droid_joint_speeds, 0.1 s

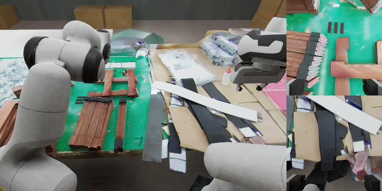R joints -9 -35 -16 -147 -10 111 25, 320 -470 366, -3 2 -100, 1 -100 -2, 78. L joints -27 36 23 -91 -5 122 -54, 686 230 205, -1 15 -99, 100 8 0, 78. Camera -218 24 800, 76 -5 -65, -6 -100 1

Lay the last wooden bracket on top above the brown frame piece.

[0.00, 0.00, 0.00, 0.00, 0.00, 0.00, 0.00, 0.00, 0.17, -0.15, -0.01, -0.12, -0.13, 0.03, 0.25, 0.00]
